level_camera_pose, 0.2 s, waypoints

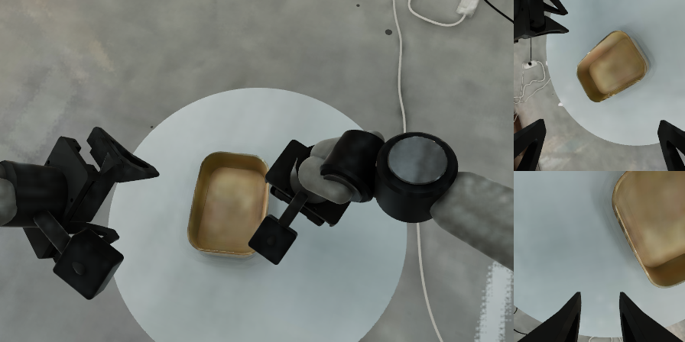R 47 577 177, -9 100 3, -82 -9 57, 31. L -154 451 137, 54 82 18, -57 51 -64, 89. Base. Camera 709, -2 93 36, 100 3 0
R512644294491600503418491557031 L461613284554582518443551436089 B500500500

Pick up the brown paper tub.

R509645297490600503414490549032 L463611286559579517441557443089
